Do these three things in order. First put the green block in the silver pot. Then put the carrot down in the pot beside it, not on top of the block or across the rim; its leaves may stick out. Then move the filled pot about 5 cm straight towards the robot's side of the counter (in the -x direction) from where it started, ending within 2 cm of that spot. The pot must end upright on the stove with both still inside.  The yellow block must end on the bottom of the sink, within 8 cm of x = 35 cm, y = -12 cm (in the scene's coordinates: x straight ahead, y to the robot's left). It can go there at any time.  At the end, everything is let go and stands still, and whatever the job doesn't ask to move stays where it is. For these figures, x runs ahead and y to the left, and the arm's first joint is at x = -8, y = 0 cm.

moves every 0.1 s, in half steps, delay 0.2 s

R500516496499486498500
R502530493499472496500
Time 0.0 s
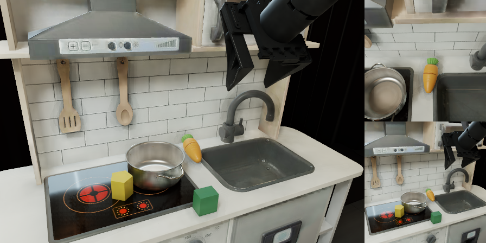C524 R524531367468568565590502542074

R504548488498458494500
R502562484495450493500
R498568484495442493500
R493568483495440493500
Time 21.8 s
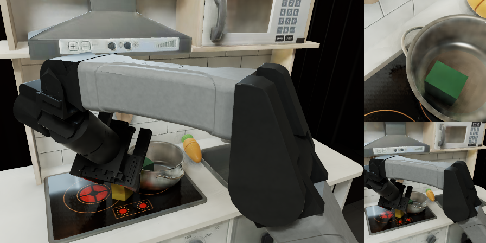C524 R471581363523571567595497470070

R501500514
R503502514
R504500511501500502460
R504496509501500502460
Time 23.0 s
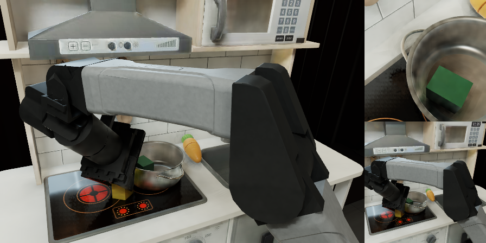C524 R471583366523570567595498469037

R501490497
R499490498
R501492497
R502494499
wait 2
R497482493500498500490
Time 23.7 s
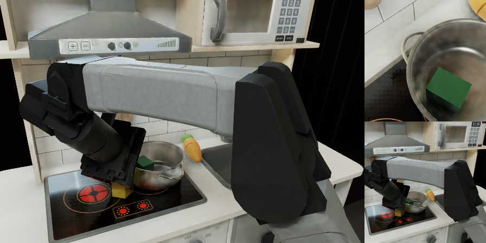C524 R471582365523570567595499469037

R492466486
R497436477506484500490
R504422466511472496490
R521420461513458490490
R528414472518452491490
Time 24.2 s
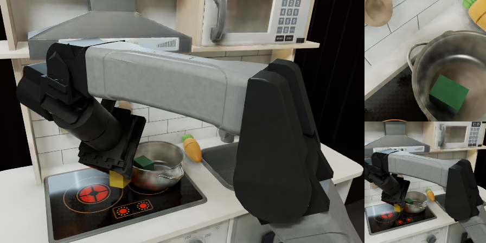C524 R471574364519570569596502472037

R542438498515460494490
R551462521509470494490
R546490529504478494490
R550512540498482494490
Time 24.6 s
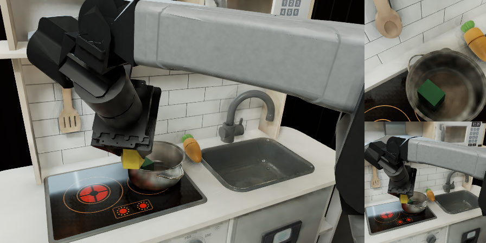C524 R480558358504564577600502493037

R554524539493482494490
R558524537492480497490
R533520530496482500490
R532518531496482501490
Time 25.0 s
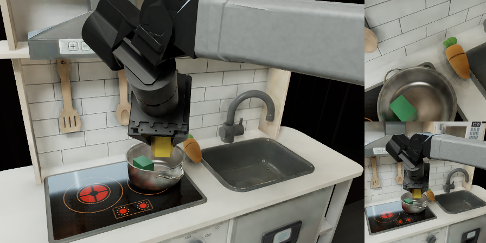C524 R492557363504564577600499496037

R533520534496480501490
R548528539493480498490
R537524535495484498490
R534522536496482500490
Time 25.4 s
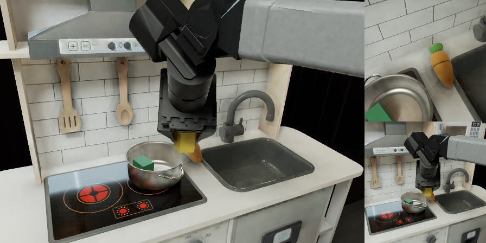C524 R501557367501565576600500499037

R536526537496478500490
R549530541494478500490
R538526536496482500490
R534524536496480500490
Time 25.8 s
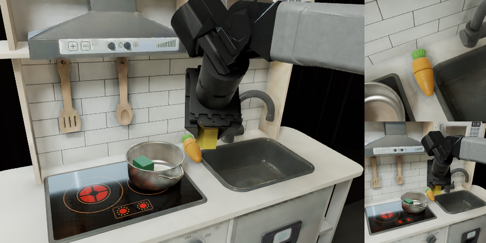C524 R514558373499567574600499503037

R533526539496476500490
R546532544494476500490
R539530538496482500490
R533536539496480500490
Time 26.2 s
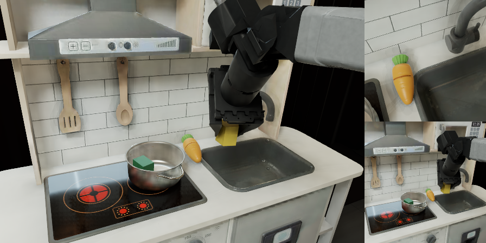C524 R523559379496569573600500506036

R531542541496476500490
R541550550494474500490
R532548543496480500490
R516570545496482500490
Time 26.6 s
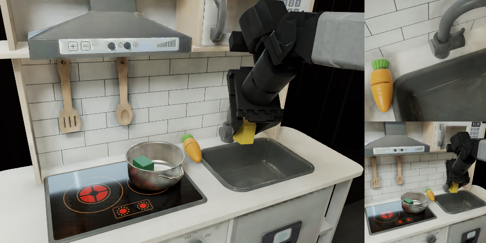C524 R533560384492569572599500510036

R500596548493482498490
R502616555491484499490
R506602547493488498490
R501600547496490500490
